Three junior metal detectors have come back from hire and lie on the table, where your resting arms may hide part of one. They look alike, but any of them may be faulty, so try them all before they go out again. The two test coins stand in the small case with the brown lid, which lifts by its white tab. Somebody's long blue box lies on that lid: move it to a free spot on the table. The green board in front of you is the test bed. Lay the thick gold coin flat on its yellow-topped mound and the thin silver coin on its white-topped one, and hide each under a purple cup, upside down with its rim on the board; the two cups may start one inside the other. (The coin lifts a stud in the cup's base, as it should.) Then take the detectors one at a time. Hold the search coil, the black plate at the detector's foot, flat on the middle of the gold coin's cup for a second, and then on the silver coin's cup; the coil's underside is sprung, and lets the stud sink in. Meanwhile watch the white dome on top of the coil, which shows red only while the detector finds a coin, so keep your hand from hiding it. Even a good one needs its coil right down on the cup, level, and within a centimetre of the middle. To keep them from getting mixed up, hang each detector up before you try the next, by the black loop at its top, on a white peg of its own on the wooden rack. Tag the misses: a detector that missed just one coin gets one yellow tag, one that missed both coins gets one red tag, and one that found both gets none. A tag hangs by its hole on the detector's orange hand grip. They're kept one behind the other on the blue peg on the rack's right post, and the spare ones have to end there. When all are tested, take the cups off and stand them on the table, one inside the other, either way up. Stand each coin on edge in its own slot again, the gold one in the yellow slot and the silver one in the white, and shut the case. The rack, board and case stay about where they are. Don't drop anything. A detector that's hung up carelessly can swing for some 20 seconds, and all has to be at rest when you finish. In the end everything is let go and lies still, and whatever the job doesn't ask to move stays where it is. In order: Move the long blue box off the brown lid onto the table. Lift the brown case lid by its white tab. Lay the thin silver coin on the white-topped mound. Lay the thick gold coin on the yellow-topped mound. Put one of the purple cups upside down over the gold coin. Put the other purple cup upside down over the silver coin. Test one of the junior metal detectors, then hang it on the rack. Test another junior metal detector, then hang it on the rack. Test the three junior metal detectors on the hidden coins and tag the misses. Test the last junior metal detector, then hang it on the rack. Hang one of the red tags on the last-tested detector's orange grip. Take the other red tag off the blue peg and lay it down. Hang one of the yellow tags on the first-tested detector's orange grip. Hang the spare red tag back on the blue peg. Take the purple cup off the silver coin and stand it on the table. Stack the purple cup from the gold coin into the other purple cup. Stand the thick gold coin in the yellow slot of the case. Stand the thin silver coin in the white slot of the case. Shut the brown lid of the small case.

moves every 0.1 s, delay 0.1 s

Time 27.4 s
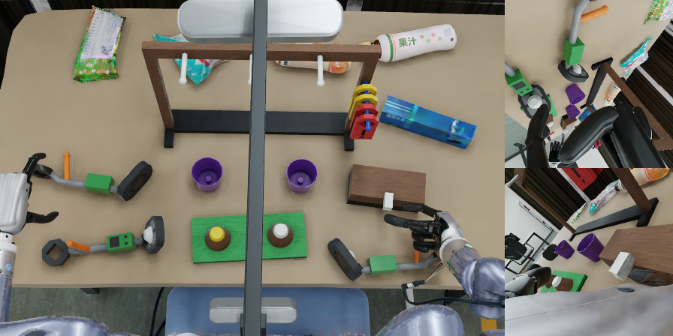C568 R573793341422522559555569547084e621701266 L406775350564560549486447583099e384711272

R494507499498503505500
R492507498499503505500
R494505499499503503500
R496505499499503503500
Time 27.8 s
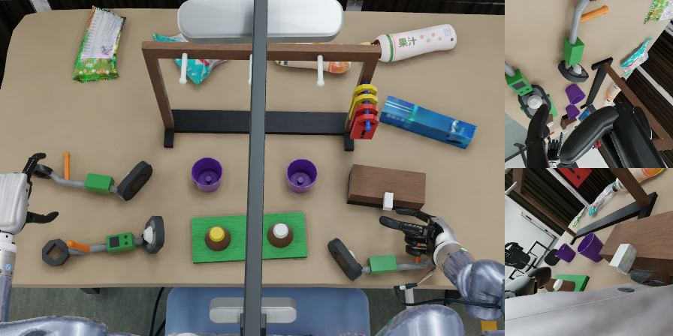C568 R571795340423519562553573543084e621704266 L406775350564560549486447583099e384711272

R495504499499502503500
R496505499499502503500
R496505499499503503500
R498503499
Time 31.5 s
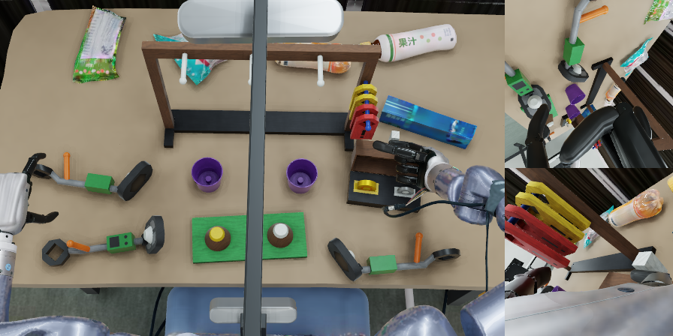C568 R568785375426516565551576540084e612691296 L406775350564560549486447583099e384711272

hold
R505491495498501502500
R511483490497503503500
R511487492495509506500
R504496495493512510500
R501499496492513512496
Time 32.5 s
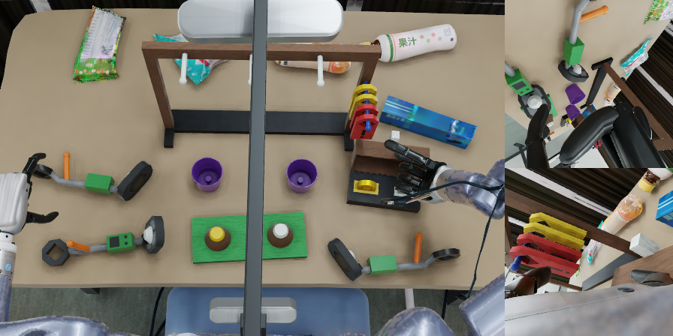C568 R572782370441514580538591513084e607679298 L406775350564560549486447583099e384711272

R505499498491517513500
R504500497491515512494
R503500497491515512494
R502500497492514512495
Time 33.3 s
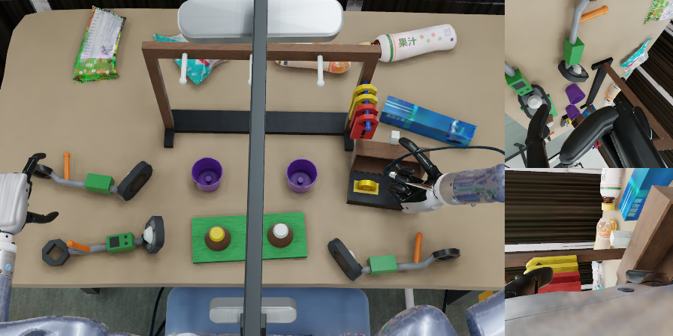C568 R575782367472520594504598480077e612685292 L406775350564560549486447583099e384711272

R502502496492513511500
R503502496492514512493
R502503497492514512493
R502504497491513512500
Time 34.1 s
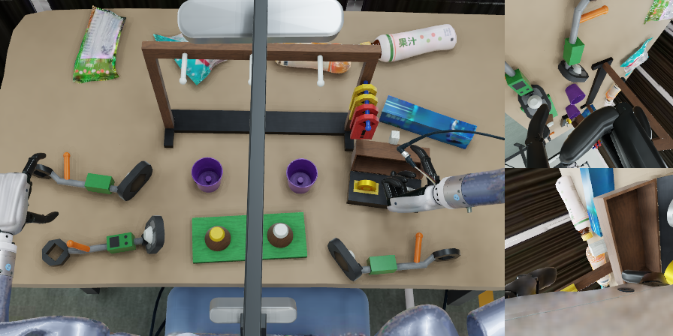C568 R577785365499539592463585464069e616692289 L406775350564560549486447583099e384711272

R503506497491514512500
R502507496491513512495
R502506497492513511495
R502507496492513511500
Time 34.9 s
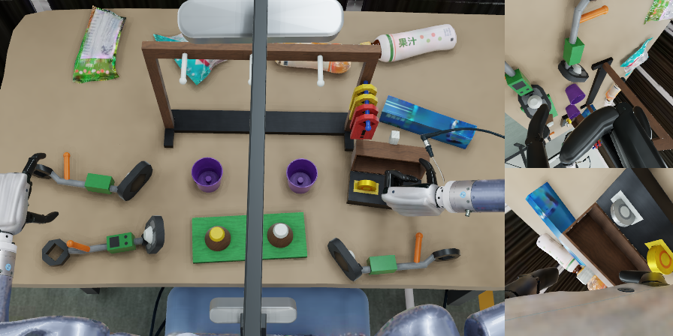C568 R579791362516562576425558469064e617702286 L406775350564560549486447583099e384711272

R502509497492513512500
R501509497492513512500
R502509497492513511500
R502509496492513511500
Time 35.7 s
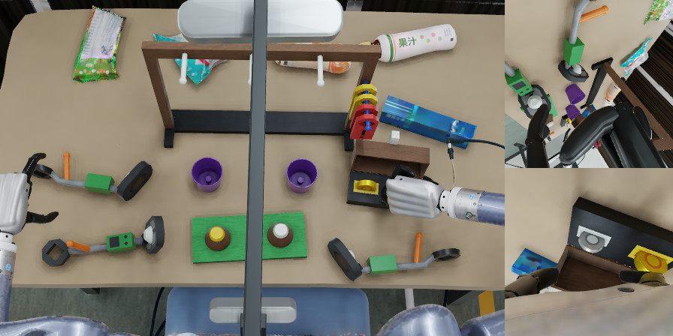C568 R581799359517584552403524492064e616717282 L406775350564560549486447583099e384711272

R501504499496507506495
R501505499495508507495
R501506498495508507500e496516492
R502505498495508507500e496517491
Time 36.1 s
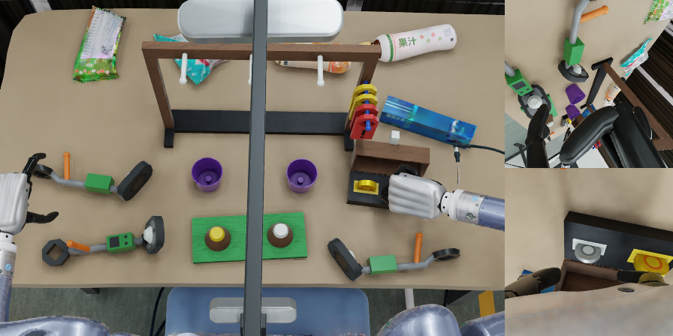C568 R581802358514589543401514502059e616720280 L406775350564560549486447583099e384711272

R502505498496507507500
R503505498496508506500
R501504498497506505500
R501502500499503503500
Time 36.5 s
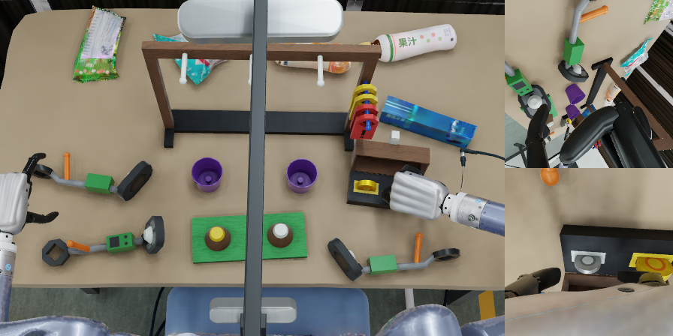C568 R582804357510593536401506512059e614725278 L406775350564560549486447583099e384711272

hold
hold
R499498501
R499498501
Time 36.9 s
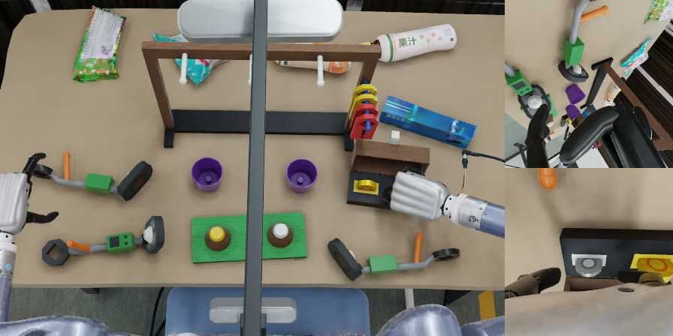C568 R582805357509593536401504514059e614726278 L406775350564560549486447583099e384711272

hold
hold
hold
R501505502
R501510503
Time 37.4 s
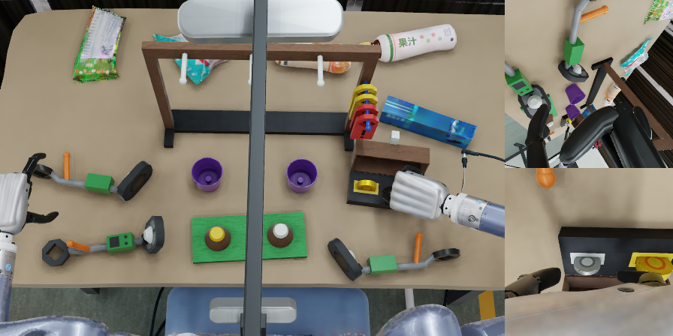C568 R582805357509593536401504514059e614726278 L406775350564560549486447583099e384711272

R499511503
R498507501
R499506501
R499507501
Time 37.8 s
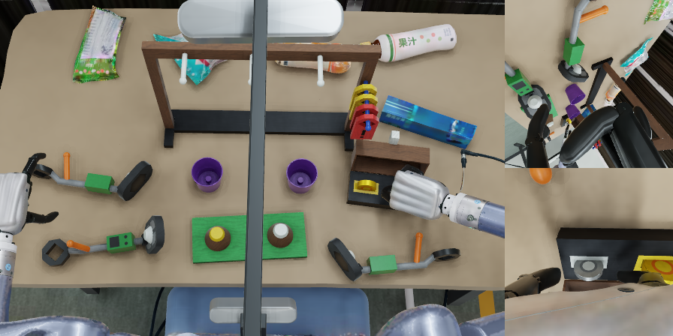C568 R583808359509593536401504514059e612729280 L406775350564560549486447583099e384711272

R499507501
R498507501
R499507501
R498506500
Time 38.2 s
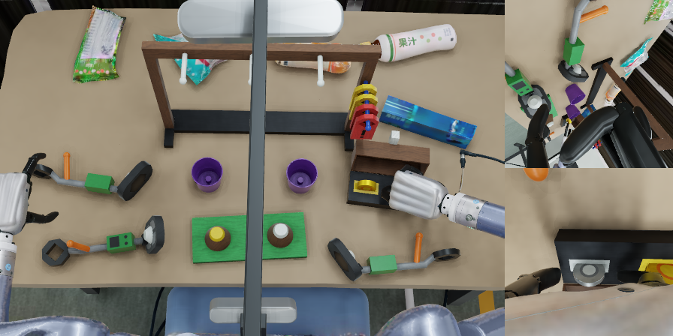C568 R583810360509593536401504514059e610731282 L406775350564560549486447583099e384711272

R498503500500499500460e497506499
R498501499500499500460
R499501499500500500487
R499501499500500500489
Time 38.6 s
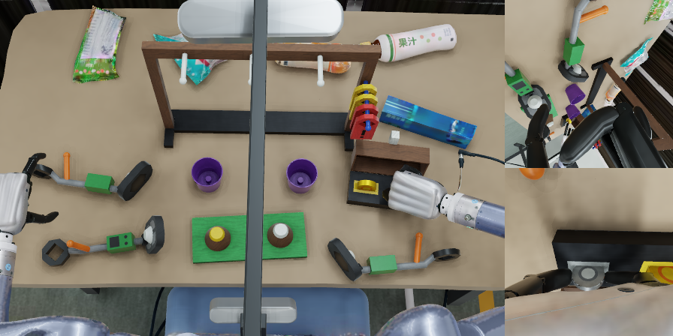C568 R583811360509593536401504514032e609732283 L406775350564560549486447583099e384711272

R500501499500500500489
R500501499500500500489
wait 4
R497488499498501501490
R495475498497501502490
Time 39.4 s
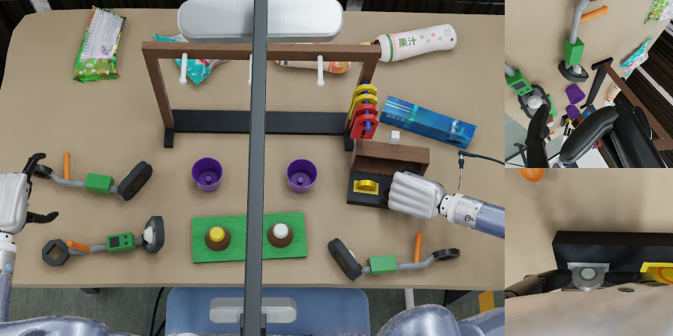C568 R582811360509593535401504515032e610732282 L406775350564560549486447583099e384711272

R488476496494503505490
R483486494489507507490
R478491493487508509490
R478491494488508509490
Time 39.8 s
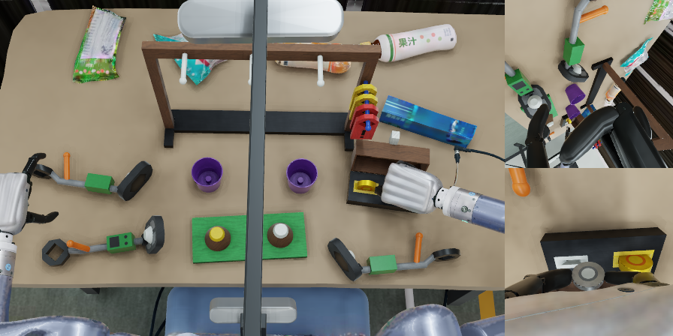C568 R576803357502597523402497521032e614726278 L406775350564560549486447583099e384711272

R478491494488508509490
R477491494487508509490
R478492494487508509490e501501496
R477492494488508509490e500503496
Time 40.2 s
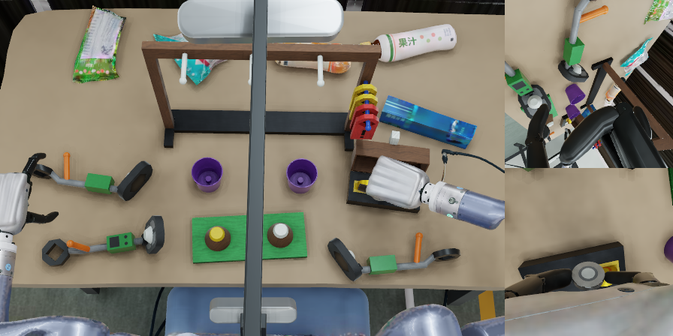C568 R566800354489599503407489534032e615724278 L406775350564560549486447583099e384711272

R478493495489508509490
R477494494487508510490
R478495493487508510490
R477495494487508510490
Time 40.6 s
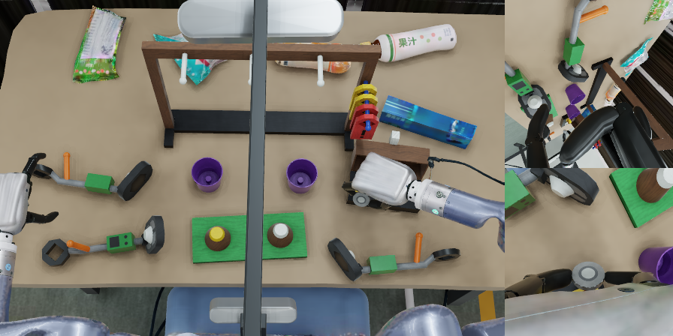C568 R556798351474596487414483548032e615724277 L406775350564560549486447583099e384711272

R477497493487508509490
R477498493487508509490e496510497
R477499493487508510490e495513496
R479501495489508509490
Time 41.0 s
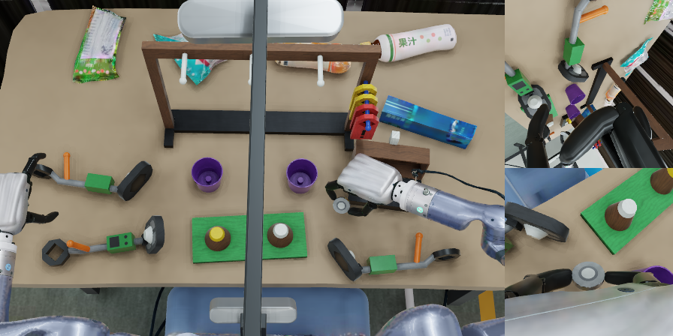C568 R546796347458587472423482561032e614726277 L406775350564560549486447583099e384711272

R478502494487508510490
R477503492486508510490
R477503493487508510490
R476504493487508510490e492515496
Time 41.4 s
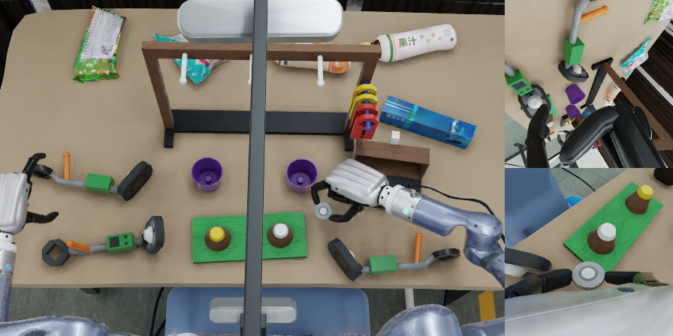C568 R537797345443573463433485573032e612730277 L406775350564560549486447583099e384711272

R476505492486508510490e491517495
R478505493488508509490
R488503497493505505490
R489503496493504505490
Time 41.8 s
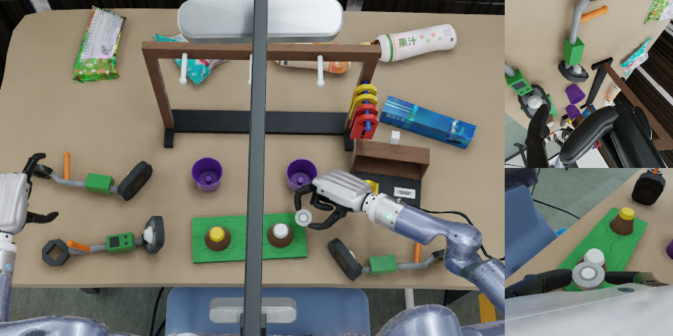C568 R528799342430558458443490582032e609735275 L406775350564560549486447583099e384711272

R487503496492505507490
R485503495492505507490
R493502498495503504490
R495502498496503503490
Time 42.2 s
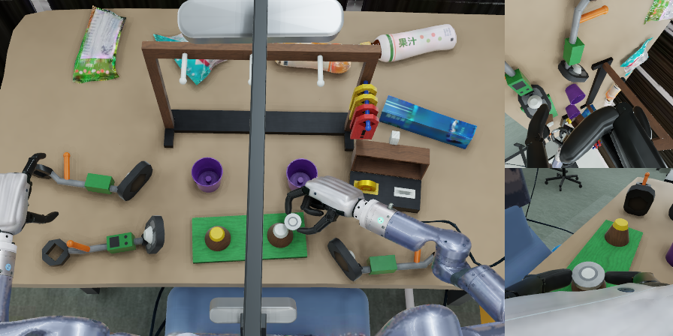C568 R523800340423548457449494586032e607738275 L406775350564560549486447583099e384711272

R494502498495503503490
R492502497495503503490
R493501498496502503490e495507495
R493501498496502503490e495507495
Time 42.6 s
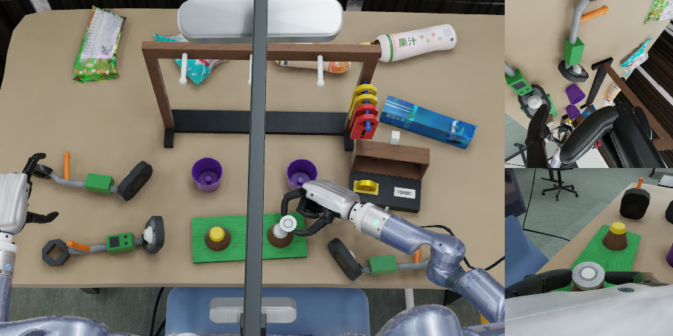C568 R520801339420542457452498588032e606740274 L406775350564560549486447583099e384711272

R496502499497502502490
R496501499497503502490
R497501499498502501490
hold
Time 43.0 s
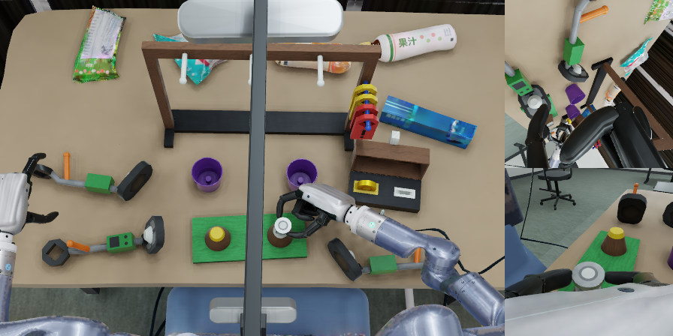C568 R518801338417538458455500589032e605742273 L406775350564560549486447583099e384711272

hold
hold
hold
R500504500
R500507500
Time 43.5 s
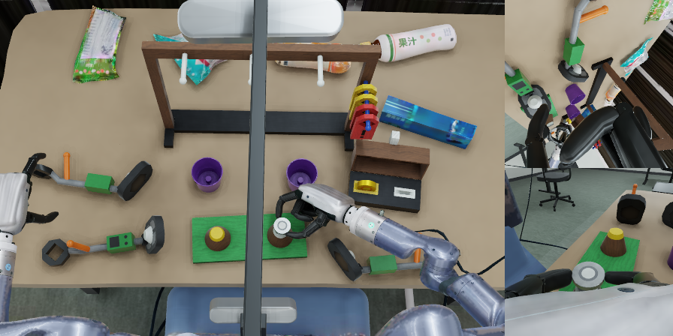C568 R518802338417537458455500589032e605742273 L406775350564560549486447583099e384711272

R500508500
R500506500
R500506501
R500506501
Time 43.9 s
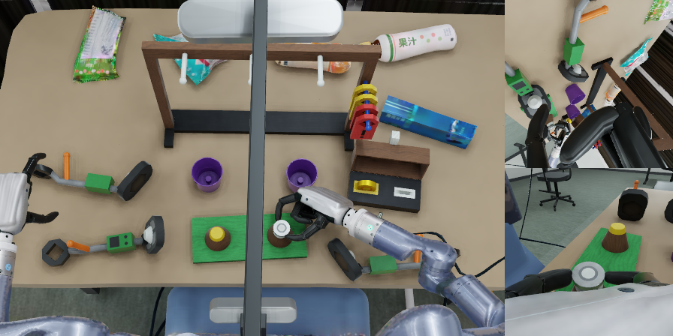C568 R518805338417537458455500589032e603744273 L406775350564560549486447583099e384711272

R500506501
R500503501501500500524
R501502501500500500524
R501502501500500500514
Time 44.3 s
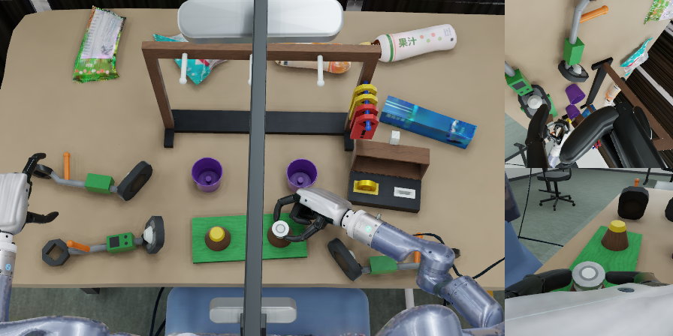C568 R517806338417537458455500589039e602745273 L406775350564560549486447583099e384711272

R501500501500500500505
hold
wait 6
R512495505502499499500
R524490511504498498500
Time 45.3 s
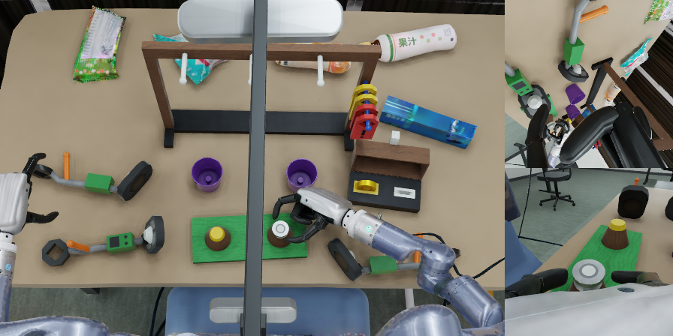C568 R518806338417537458455500589046e602745273 L406775350564560549486447583099e384711272

R527491511508495494500
R521494506512492491500
R518495503514490491505
R518495503515490491505
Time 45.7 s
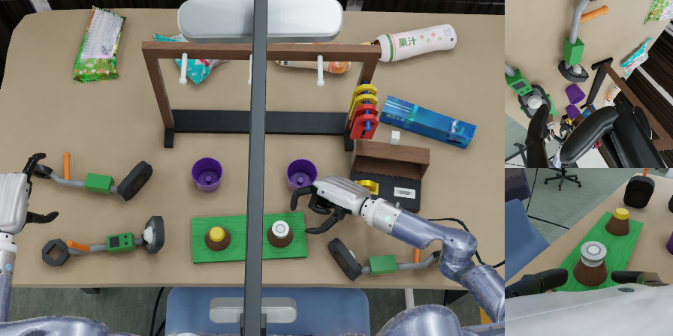C568 R528803342425550458447493585046e606740275 L406775350564560549486447583099e384711272

R519495504515491490506
R519495503514491490505
R519496503514491491505
R518497504514491491500
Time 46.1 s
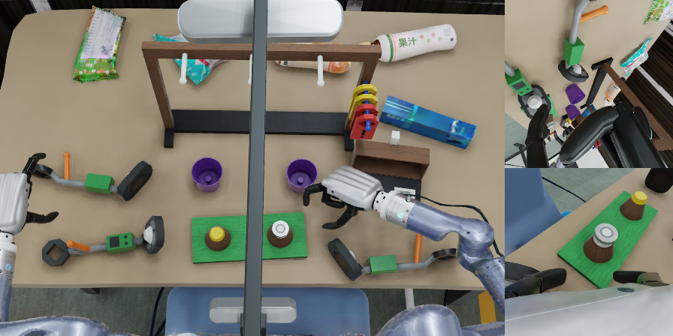C568 R536801344439569461435484574050e608737275 L406775350564560549486447583099e384711272

R518498504514491490505
R517498505514491490505
R516498505514492490505
R516499506514492490500
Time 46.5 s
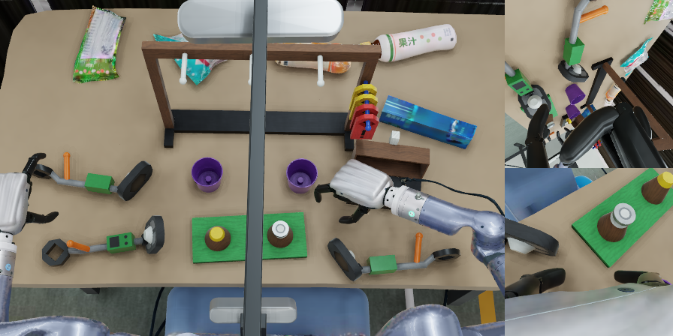C568 R543800346454584471423480561052e610735275 L406775350564560549486447583099e384711272

R516500506514491490500
R515501507513491490500
R514502508513492490500e498503499
R513503509514492490500e497505498
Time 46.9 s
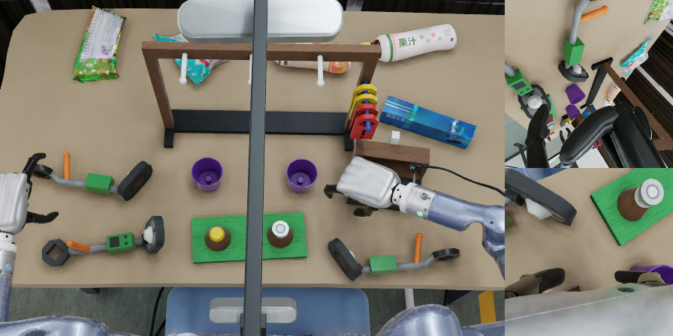C568 R549800350470594484414481547053e610734275 L406775350564560549486447583099e384711272

R513504508514492489500
R512504508514492490500
R512504509514492490505
R512505509513493490505
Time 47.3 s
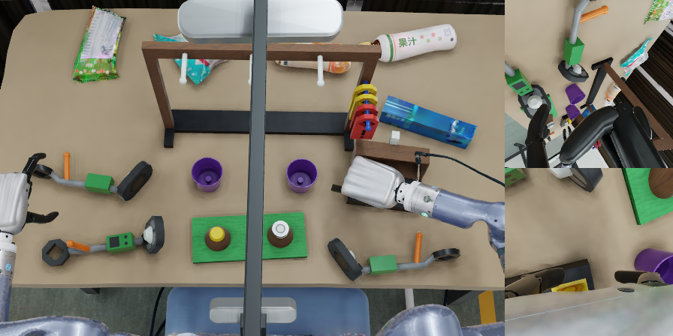C568 R555801354486599503406486532053e610735275 L406775350564560549486447583099e384711272

R511504508512493490500
R509504506510494492500
R507504505508495494500
R503502502504497497500
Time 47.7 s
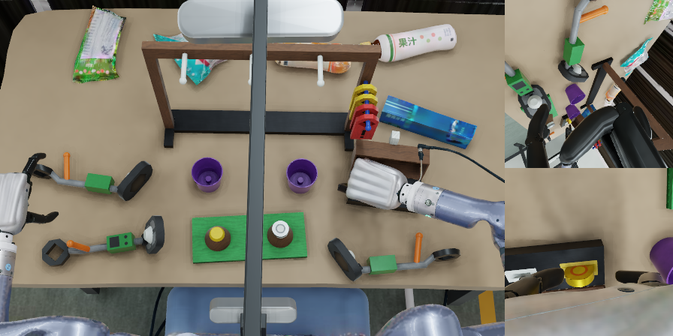C568 R559803358498598519403494522055e609736275 L406775350564560549486447583099e384711272

R503502502504498497500
R503502503505497496500
R504502503505497496500
R504502503505497497500
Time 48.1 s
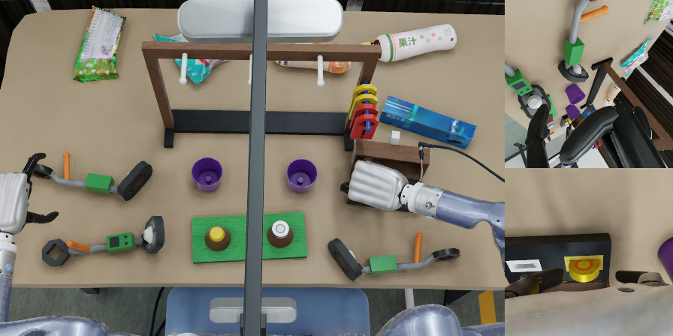C568 R561803359503597525402498517055e609736274 L406775350564560549486447583099e384711272

R504502503505497497500
R502502501503498497500
hold
hold
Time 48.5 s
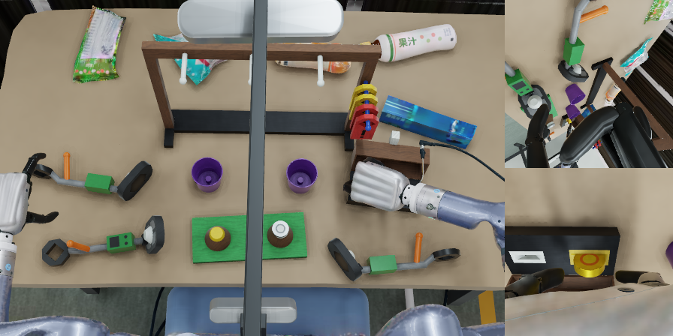C568 R562804360506595531401501514055e609737274 L406775350564560549486447583099e384711272

R500502499
R500502498
R500502498
hold
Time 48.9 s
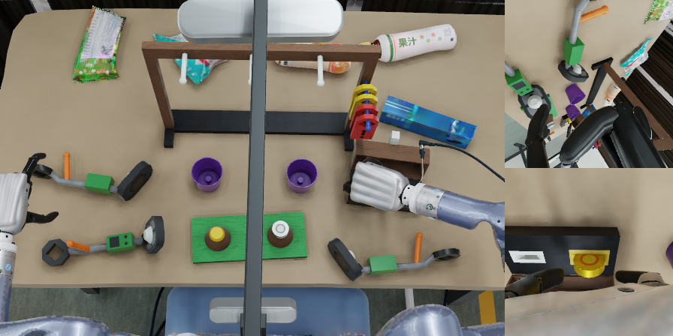C568 R562804360506595531401502514055e609737275 L406775350564560549486447583099e384711272

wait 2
R500506502
R500510504
R500510504501500501500
R499505502
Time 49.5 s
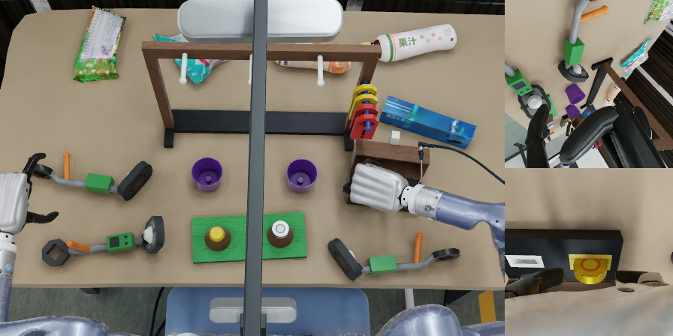C568 R563807361506595531401502514055e607738275 L406775350564560549486447583099e384711272

R500504502
R500504504
R500505504
R499504503
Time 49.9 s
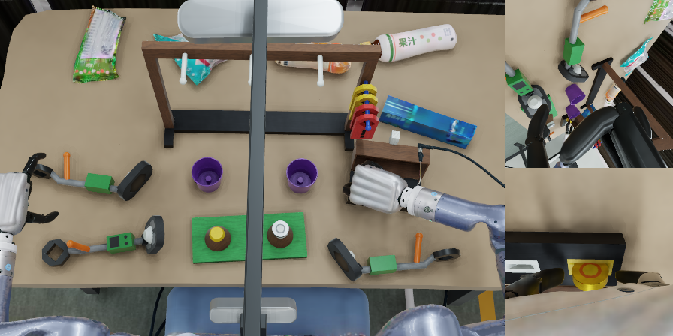C568 R563810361506595532401501514055e606740277 L406775350564560549486447583099e384711272

R500504503
R500504503
R499501503501501500465
R499499502501500500465
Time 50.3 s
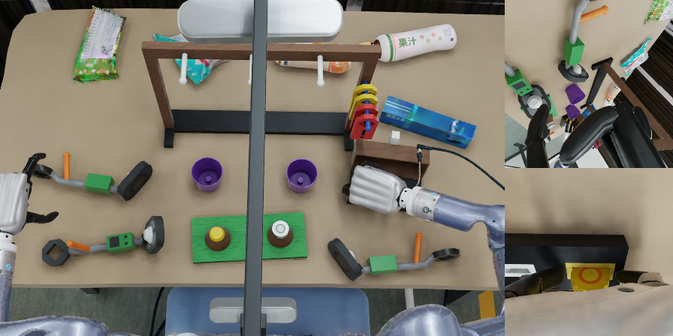C568 R563812362506595532401501514048e605741278 L406775350564560549486447583099e384711272

R500499501500500500485
R501500501500500500489
R500499501500500500489
R500499501500500500489
